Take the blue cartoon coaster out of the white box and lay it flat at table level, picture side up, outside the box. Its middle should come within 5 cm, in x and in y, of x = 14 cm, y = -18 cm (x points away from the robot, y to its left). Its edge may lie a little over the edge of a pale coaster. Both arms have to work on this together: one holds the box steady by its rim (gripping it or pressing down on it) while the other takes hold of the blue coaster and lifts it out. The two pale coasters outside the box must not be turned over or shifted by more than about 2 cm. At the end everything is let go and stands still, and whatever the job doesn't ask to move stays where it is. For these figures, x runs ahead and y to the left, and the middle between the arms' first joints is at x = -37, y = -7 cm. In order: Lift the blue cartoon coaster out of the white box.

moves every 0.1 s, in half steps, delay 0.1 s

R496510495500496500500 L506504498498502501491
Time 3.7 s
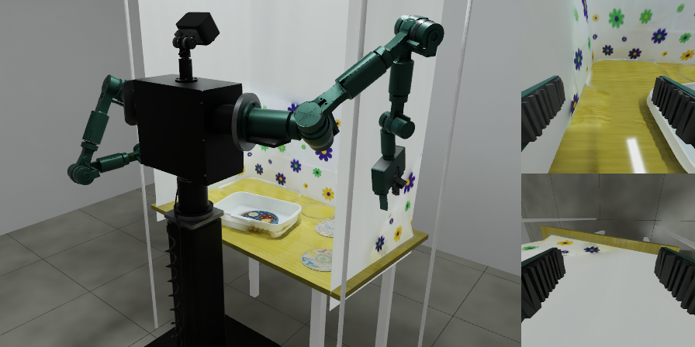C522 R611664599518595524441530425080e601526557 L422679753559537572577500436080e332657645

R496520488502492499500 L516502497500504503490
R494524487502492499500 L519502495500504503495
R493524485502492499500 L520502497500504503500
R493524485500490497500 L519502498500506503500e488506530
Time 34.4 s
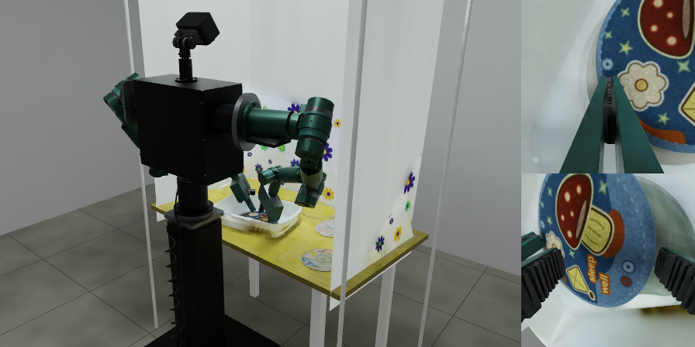C522 R504731702480587544536549420080e550648607 L492736733544590498493501400000e390665717

R501482502508500504500
R501490502
R501490502507500502500e525500496
R500484503511500504500e531504488 L502498499
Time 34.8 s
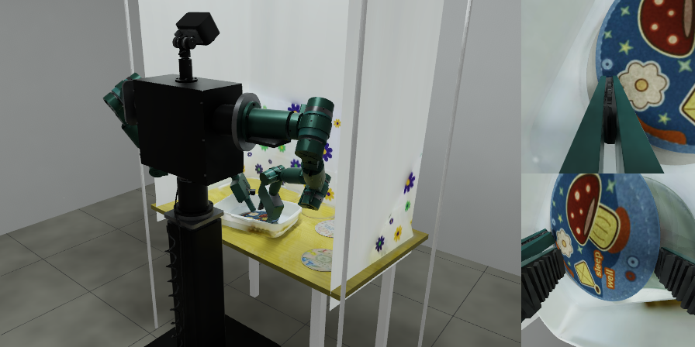C522 R504729702478585548534552422080e553649606 L492736733545590498493501400000e390665717

R504486502511500504500
R503488500510500502500
R501490502508500504500
R500490503508500504500
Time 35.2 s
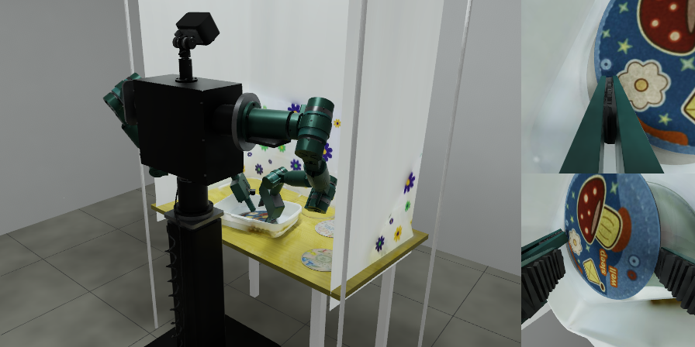C522 R504725703475580555533560427080e558651602 L492736733544590498493501400000e390665718

R500490503508500504500
R500490503508500504500
R501494502
R500494503
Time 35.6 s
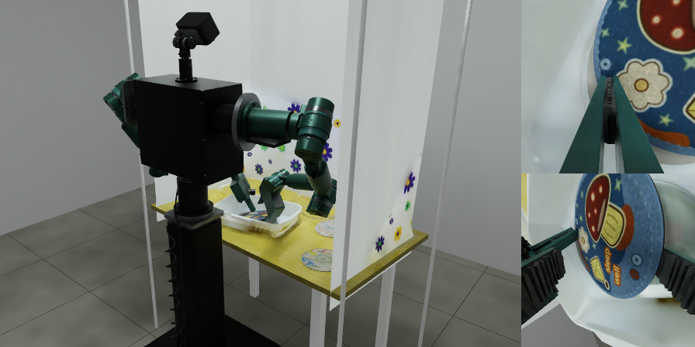C522 R504723703474577558531564430080e560653600 L492736733544590498493501400000e390665718

R498494504504500502500 L500498500
R498496504
R500496503
R500494503503500500500
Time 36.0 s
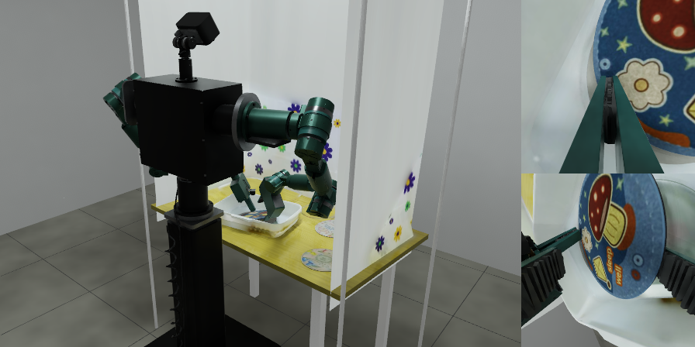C522 R503722704473575560530566431080e560653599 L492736733544590498493501400000e391665718

R498494504
R500498503
R500498503
R499498506
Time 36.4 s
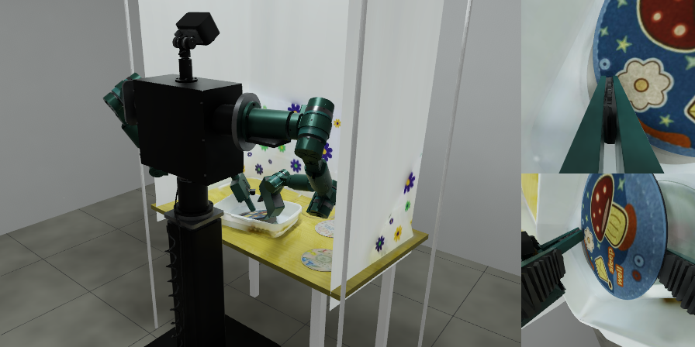C522 R503721704473575561530567432080e560654599 L492736733544590498493501400000e391665718

R499498506
R498498504
R498498504
R497496505
